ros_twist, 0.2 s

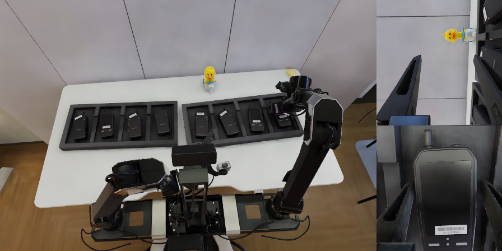R 390 -399 34, 42 4 -91, 8 -100 0, 70. L 226 -75 135, 89 -46 0, 0 1 -100, 59. Camera -161 11 890, 50 -1 -86, -5 -100 -2

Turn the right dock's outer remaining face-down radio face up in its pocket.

right_twist: {linear: {x: -0.002, y: 0.000, z: -0.002}, angular: {x: 0.00, y: 0.00, z: 0.00}}
right_gripper: {position: 0.071}
left_twist: {linear: {x: -0.001, y: -0.002, z: 0.001}, angular: {x: 0.01, y: -0.01, z: -0.01}}
left_gripper: {position: 0.060}
